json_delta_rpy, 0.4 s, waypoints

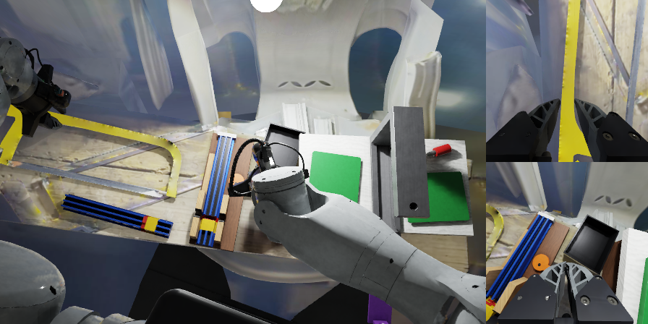R 338 75 56, 37 24 -90, 56 -83 1, 3. L 315 528 27, 3 -11 -99, -98 -19 -1, 24. Camera 88 22 992, 27 10 -96, 35 -94 0

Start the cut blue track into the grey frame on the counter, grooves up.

{"right": {"position": {"x": -24.6, "y": 36.2, "z": 21.0}, "rotation": {"roll": 1.4, "pitch": -0.9, "yaw": -9.6}, "grip": 0.33}, "left": {"rotation": {"roll": -0.1, "pitch": 0.0, "yaw": 0.0}, "grip": 0.00}}
